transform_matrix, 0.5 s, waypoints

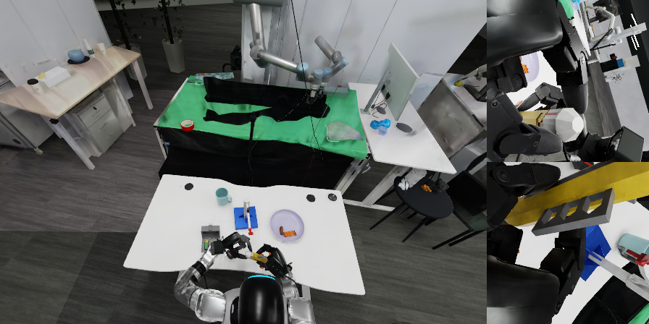R 219 -21 149, 2 91 -41, 99 5 15, 27, tips -9 67 131, -8 103 129, -48 45 62. L 207 28 234, -58 -80 -11, -69 56 -46, 27, tips 5 -71 131, 6 -102 130, -40 -46 63. Camera -86 56 1163, 66 2 -75, 5 -100 2
right matrix: -0.161 0.987 0.015 0.219 0.404 0.052 0.913 -0.021 0.900 0.153 -0.407 0.149; gripper: 0.027; thumb: -0.009 0.067 0.131; index: -0.008 0.103 0.129; middle: -0.048 0.045 0.062
left matrix: -0.433 -0.687 -0.584 0.207 0.194 0.561 -0.805 0.028 0.880 -0.462 -0.109 0.234; gripper: 0.027; thumb: 0.005 -0.071 0.131; index: 0.006 -0.102 0.130; middle: -0.040 -0.046 0.063

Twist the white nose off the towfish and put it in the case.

right matrix: -0.161 0.987 0.013 0.219 0.407 0.055 0.912 -0.021 0.899 0.152 -0.410 0.148; gripper: 0.000; index: -0.008 0.104 0.129
left matrix: -0.428 -0.684 -0.591 0.204 0.189 0.571 -0.799 0.026 0.884 -0.453 -0.115 0.230; gripper: 0.000; index: 0.006 -0.103 0.130
